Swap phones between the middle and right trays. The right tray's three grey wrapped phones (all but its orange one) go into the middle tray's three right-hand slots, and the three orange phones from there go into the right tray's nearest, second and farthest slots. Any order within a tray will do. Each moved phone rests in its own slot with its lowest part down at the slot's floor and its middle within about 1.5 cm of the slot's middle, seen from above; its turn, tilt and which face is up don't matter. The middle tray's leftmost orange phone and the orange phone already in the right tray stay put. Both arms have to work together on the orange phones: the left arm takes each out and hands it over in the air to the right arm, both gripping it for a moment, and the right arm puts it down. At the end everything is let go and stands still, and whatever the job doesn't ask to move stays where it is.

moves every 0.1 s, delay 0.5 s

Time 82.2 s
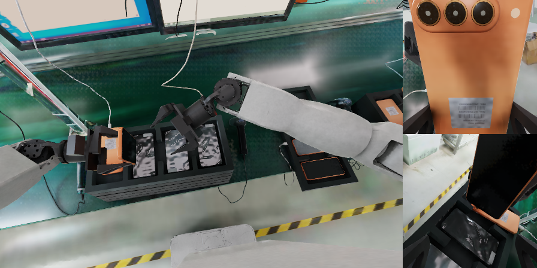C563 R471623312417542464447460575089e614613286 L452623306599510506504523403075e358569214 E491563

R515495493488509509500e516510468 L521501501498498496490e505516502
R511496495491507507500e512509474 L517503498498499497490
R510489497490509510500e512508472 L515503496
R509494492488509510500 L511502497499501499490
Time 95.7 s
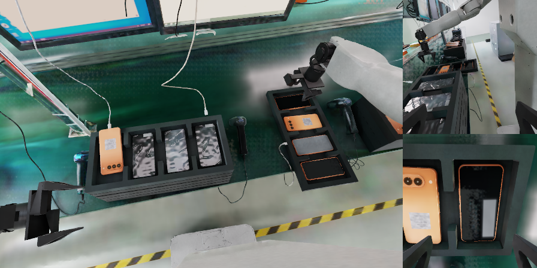C563 R603672382498600502484498599083e637595282 L427624264599500514514517402089e359550177 E491563

R498503496
R499503496
R499503497
R499503497
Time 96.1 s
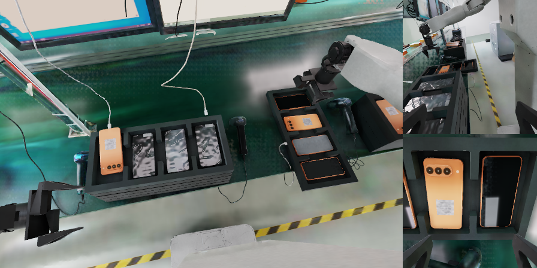C563 R606666376499600502484498599083e645591276 L427624264599500514514517402089e359550177 E491563

R499502498
R500502498
hold
hold
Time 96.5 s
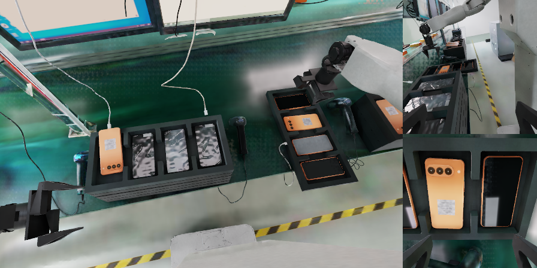C563 R606666376499600502484498599083e646591276 L427624264599500514514517402089e359550177 E491563

hold
hold
hold
hold
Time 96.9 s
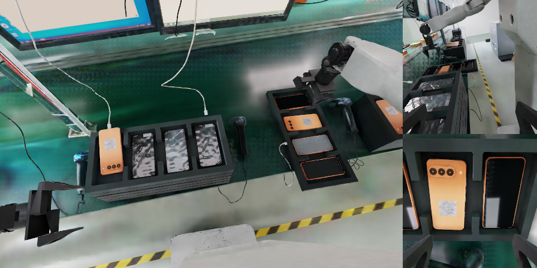C563 R606666375499600501484499599083e646591275 L427624264599500514514517402089e359550177 E491563

hold
hold
hold
hold
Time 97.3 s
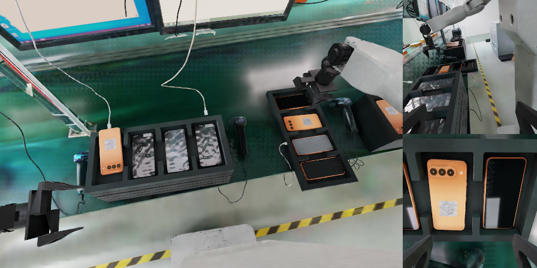C563 R606666375498600501484499599083e646591275 L427624264599500514514517402089e359550177 E491563

hold
hold
hold
hold
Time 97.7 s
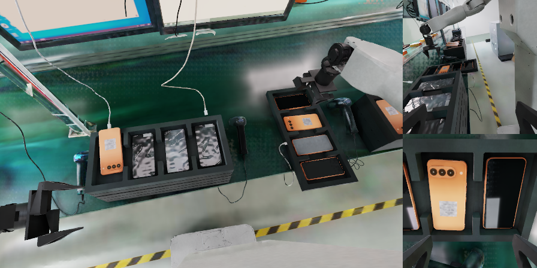C563 R606666375498600501484499599083e646591275 L427624264599500514514517402089e359550177 E491563

done
